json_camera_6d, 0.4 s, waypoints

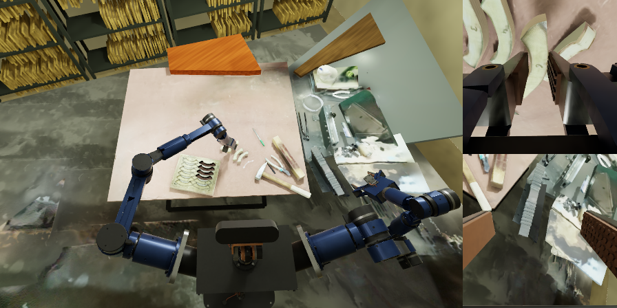R 536 107 1051, -1 -15 99, 77 -63 -8, 74. L -3 -42 1446, 15 16 98, -91 -36 20, 18. Camera 1332, 0 -46 -89
{"right": {"position": [0.536, 0.107, 1.051], "rotation": [-0.633, -0.765, -0.122, 0.774, -0.627, -0.083], "gripper": 0.074}, "left": {"position": [-0.003, -0.042, 1.446], "rotation": [-0.385, 0.918, -0.096, -0.911, -0.362, 0.198], "gripper": 0.018}}

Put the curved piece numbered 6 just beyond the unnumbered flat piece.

{"right": {"position": [0.536, 0.107, 1.051], "rotation": [-0.633, -0.765, -0.122, 0.774, -0.627, -0.083], "gripper": 0.074}, "left": {"position": [-0.001, -0.039, 1.452], "rotation": [-0.372, 0.924, -0.090, -0.917, -0.351, 0.188], "gripper": 0.000}}
